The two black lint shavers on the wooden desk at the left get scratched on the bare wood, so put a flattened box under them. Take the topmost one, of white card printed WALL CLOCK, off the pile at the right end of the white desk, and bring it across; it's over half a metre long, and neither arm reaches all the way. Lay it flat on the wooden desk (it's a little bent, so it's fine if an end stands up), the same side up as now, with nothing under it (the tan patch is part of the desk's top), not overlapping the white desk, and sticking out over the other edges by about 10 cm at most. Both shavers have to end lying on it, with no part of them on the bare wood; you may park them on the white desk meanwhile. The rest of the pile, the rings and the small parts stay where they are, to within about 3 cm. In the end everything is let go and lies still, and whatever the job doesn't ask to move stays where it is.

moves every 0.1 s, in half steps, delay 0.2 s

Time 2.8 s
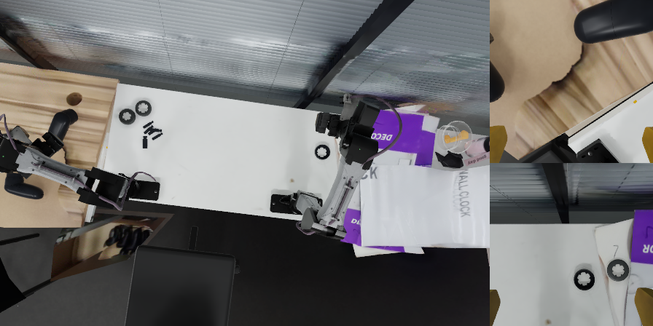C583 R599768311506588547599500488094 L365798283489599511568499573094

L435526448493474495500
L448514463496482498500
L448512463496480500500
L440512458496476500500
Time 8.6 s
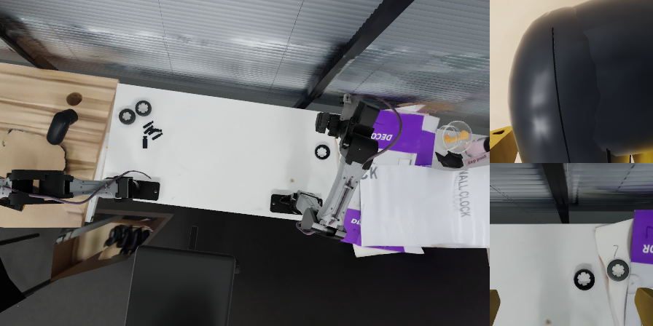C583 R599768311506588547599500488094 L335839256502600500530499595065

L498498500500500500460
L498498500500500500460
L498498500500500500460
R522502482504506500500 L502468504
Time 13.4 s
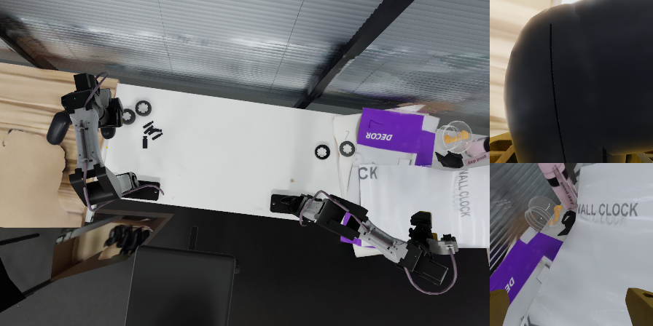C583 R683784227571542557541542419081 L414810314499600497600501507050

R524514457526518503500 L573490511504518498490
R531520447531522505500 L590490513504524498490
R517522464527514509500 L563490512504516498490
R517524464529516511500 L564490514504514498490
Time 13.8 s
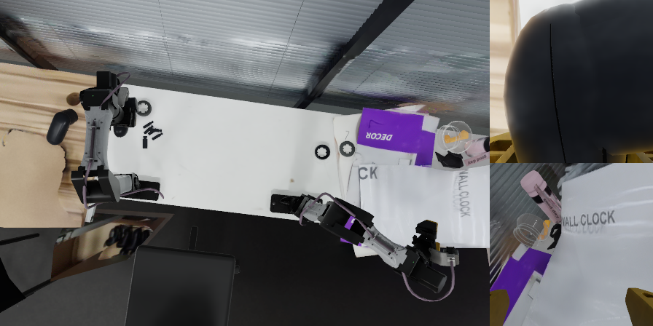C583 R688787218578536551531550419081 L427810316499600497600501491050

R524518457527518505500 L574488515504518498490
R529522445529522505500 L592488515504526498490
R518524460527516509500 L568488513504516498490
R506520479521510510500 L568488513504516496490
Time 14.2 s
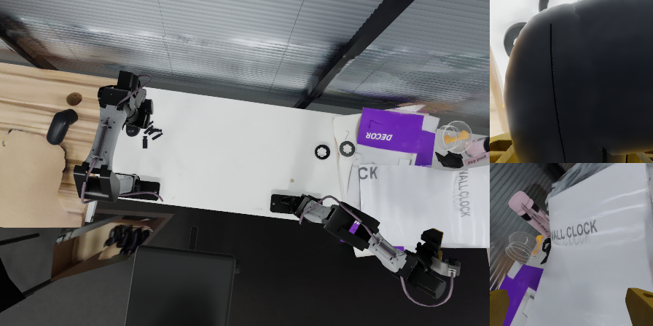C583 R692789212582532547524556421081 L436811316498600496598501480050

R499510494513504507500 L576486515506520495490
R500504496506502503500 L592486517506526495490
R500504496 L570486513506518495490
R500504496 L570494515506516495490
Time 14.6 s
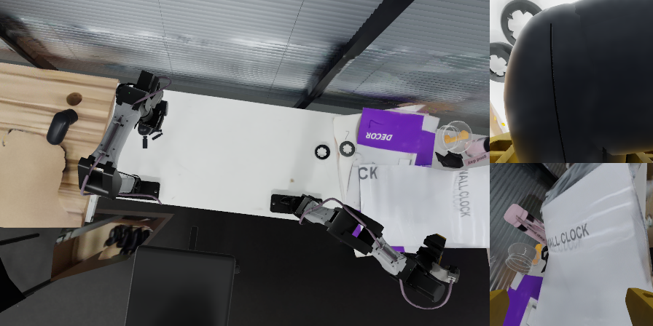C583 R694791209584531545517564425081 L447811317497600496594501466050

R500504496 L580500514506518495490
R500504496 L596506517506524495490
R500504498 L572502513504516496490
L554520513503510494490
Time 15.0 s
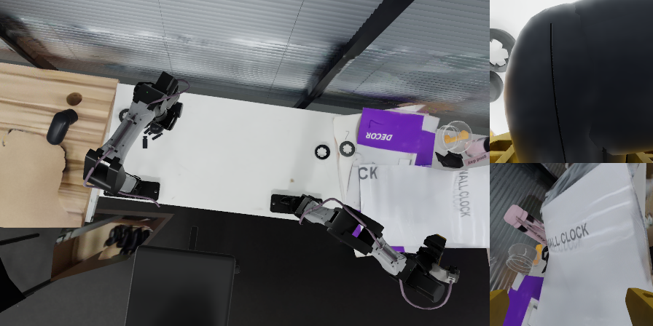C583 R694791208584531545516565425081 L459812318497600497589501454050

L548540513505506493490
L551562507504506496490
L533554489496504500490
L523558488494500501490
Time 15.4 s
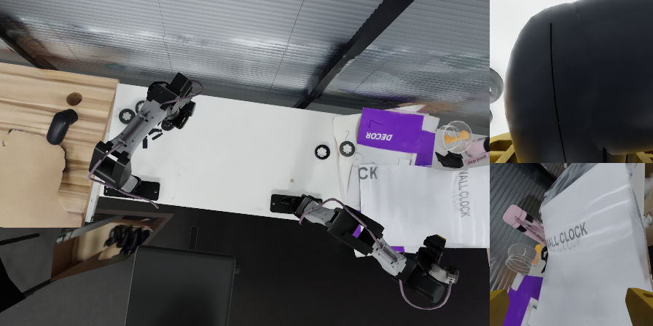C583 R694792208584531545516565426081 L467817321499600501585501448050

L520558494
L520562494
L515556486
L515542488
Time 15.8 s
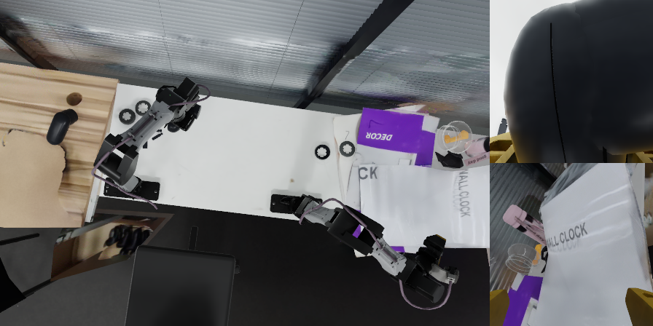C583 R694792208584531545516565426081 L471827321499600501584501446050

L513532491
L513528493
L511526491
L511524491
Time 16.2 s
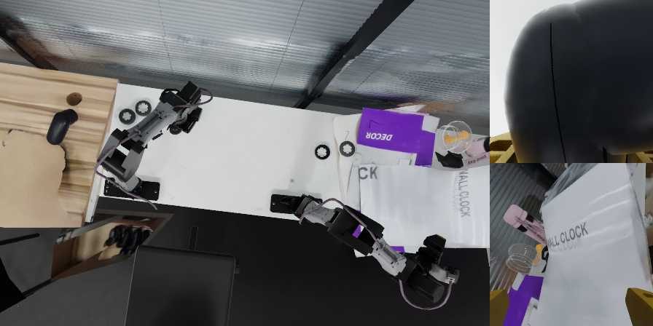C583 R694792208583531545516565426081 L471834321498600500584502447050

L509522491
L511520493
L511520493
L509516491
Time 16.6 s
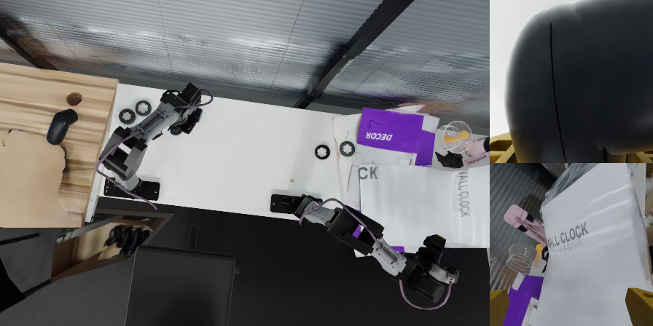C583 R694792208583531546516565426081 L472838321498600500585502447050

L509512491
L509506491
L511504493
L511504493
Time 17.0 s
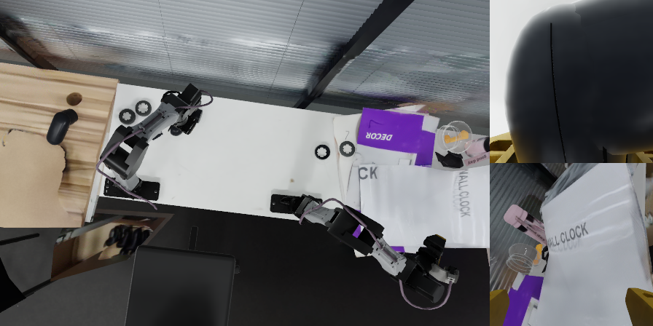C583 R694792208583531546516565426081 L471840321498600499585502447050

L511504493
L509504493
L506502495
hold
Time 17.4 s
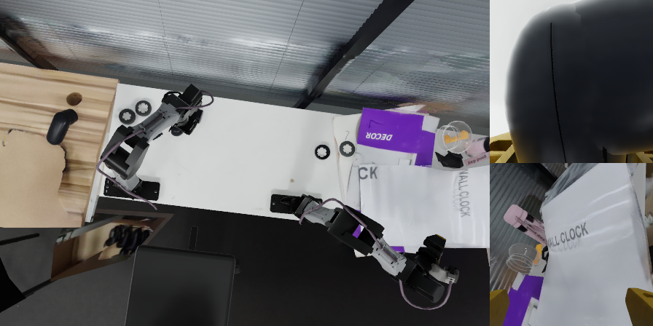C583 R694792208583531546516565426081 L472840320498600499585501447050

hold
hold
L500500500500502500529
L500500500500502500529
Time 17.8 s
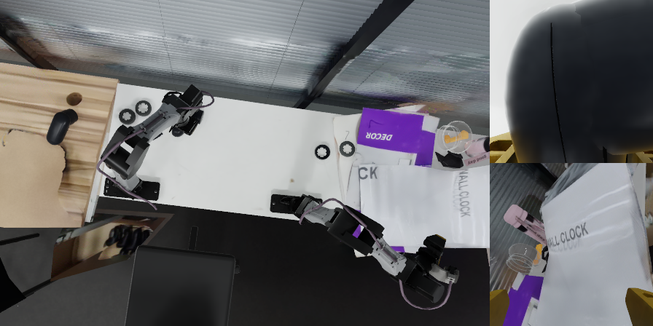C583 R694792208583531546516565426081 L473840320499600499585500447050

L500500500500502500524
hold
hold
hold
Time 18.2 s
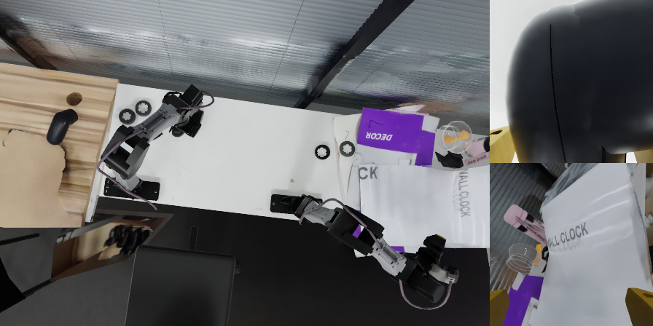C583 R694792208583531546516565426081 L473840320499600499585500447078

hold
R519508486510496501500 L500470500
R540518474520494502500 L500440500
R557522462528492501500 L505412506
R542506474522492500500 L514418519509500493500
R542494476524492500500 L514410519511500491500
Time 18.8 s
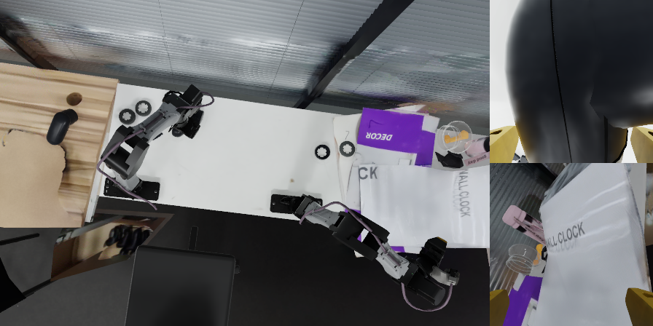C583 R697796206582530549516569430081 L471837318496600494585501447078

R547488471526490497500 L507404511508500495500
R557498464530490499500 L505394512508500495500
R542502474526492501500 L508412515511500493500
R542508480528492503500 L481424514511500493500
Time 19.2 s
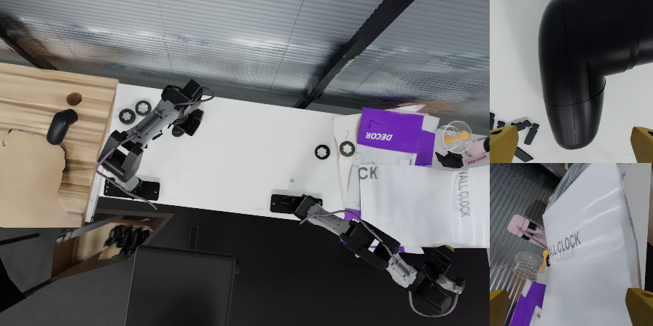C583 R705800200580524555519577439081 L472826318496600494585501447078

R550506479530490501500 L452432505508500495500
R558510474534488503500 L438430504508500495500
R553528485539488508500 L425444509510498495500
R550536497541486510500 L416462508510500495500
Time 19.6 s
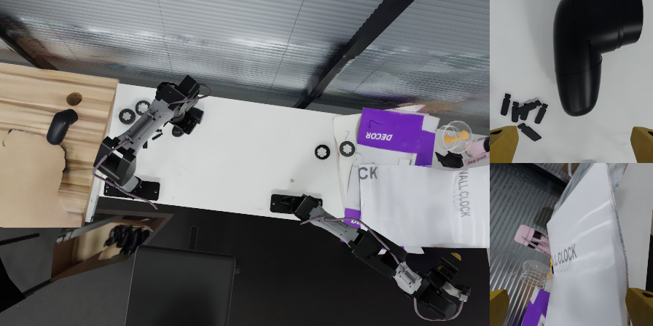C583 R714804195578516560522583450081 L469817318497600495584500447078

R551538505544486514500 L408478501506502497500
R537526508538488518500 L427488493
R536536523540488522500 L429490491
R543538530536488515500 L421492490
